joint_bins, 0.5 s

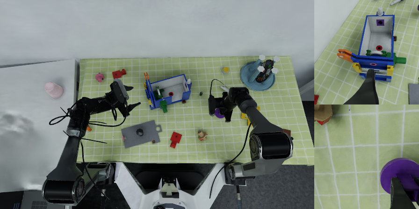R joints 5 96 -54 4 53 -88, 282 -265 66, -1 3 -100, 100 -2 -1, 18. L joints -2 71 -55 -55 55 90, 294 139 253, 41 -67 -62, -90 -41 -15, 67. Camera -4 -1 999, 33 5 -94, 0 -100 -6

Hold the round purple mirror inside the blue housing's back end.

142 126 131 169 140 164 11 112 157 88 166 136 130 179
